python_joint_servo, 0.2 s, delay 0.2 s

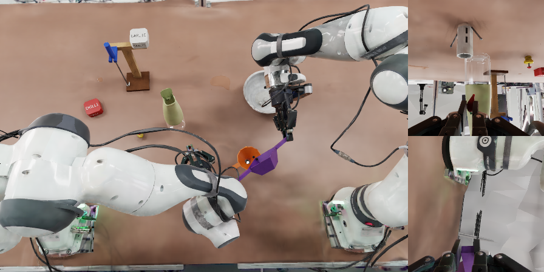R joints 19 31 11 -112 20 73 99, 217 -277 176, -96 -12 -25, -23 -18 96, 19. L joints -80 34 -16 -116 64 90 26, 195 60 132, 88 32 -36, -34 94 1, 9. Camera -82 9 1055, 33 0 -94, -1 -100 -1
right.servo_j([0.328, 0.542, 0.187, -1.961, 0.341, 1.267, 1.722])
right.gripper.move(0.019)
left.servo_j([-1.404, 0.595, -0.276, -2.017, 1.125, 1.570, 0.451])
left.gripper.move(0.009)

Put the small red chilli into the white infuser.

right.servo_j([0.347, 0.643, 0.185, -1.862, 0.334, 1.198, 1.775])
right.gripper.move(0.000)
left.servo_j([-1.419, 0.701, -0.257, -1.948, 1.148, 1.564, 0.404])
left.gripper.move(0.008)
